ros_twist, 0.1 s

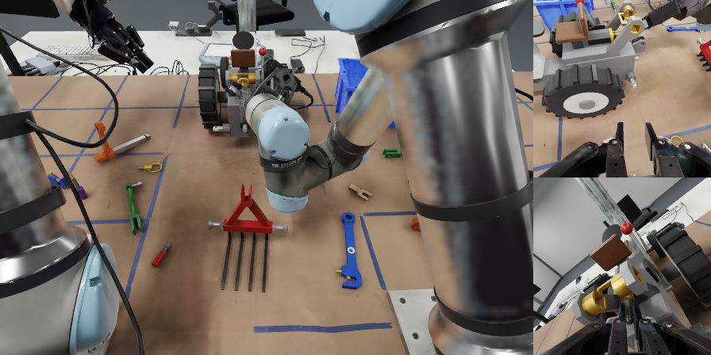R 551 10 184, 94 21 -27, 0 -79 -62, 12. L 623 255 225, -17 -66 -73, -97 23 3, 26. Camera -127 -1 562, 71 -5 -70, -5 -100 1

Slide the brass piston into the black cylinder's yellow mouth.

right_twist: {linear: {x: 0.006, y: 0.000, z: 0.000}, angular: {x: 0.00, y: 0.00, z: 0.00}}
right_gripper: {position: 0.000}
left_twist: {linear: {x: 0.000, y: 0.000, z: 0.000}, angular: {x: 0.00, y: 0.00, z: 0.00}}
left_gripper: {position: 0.026}
